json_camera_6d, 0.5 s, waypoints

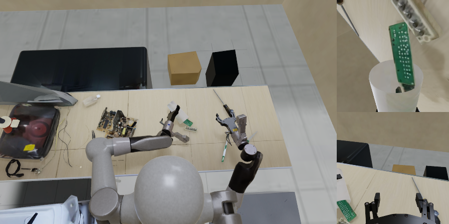R 319 14 1049, -27 -74 61, 96 -25 12, 69. L 41 -15 1193, 26 -63 73, -60 49 63, 62. Camera 1179, 1 -39 -92
{"right": {"position": [0.319, 0.014, 1.049], "rotation": [-0.064, -0.620, -0.782, 0.960, -0.253, 0.123], "gripper": 0.069}, "left": {"position": [0.041, -0.015, 1.193], "rotation": [0.756, 0.603, 0.257, -0.603, 0.486, 0.633], "gripper": 0.062}}

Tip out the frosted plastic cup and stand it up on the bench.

{"right": {"position": [0.319, 0.014, 1.049], "rotation": [-0.064, -0.620, -0.782, 0.960, -0.253, 0.123], "gripper": 0.069}, "left": {"position": [0.004, -0.008, 1.189], "rotation": [0.739, 0.606, 0.294, -0.628, 0.462, 0.626], "gripper": 0.022}}
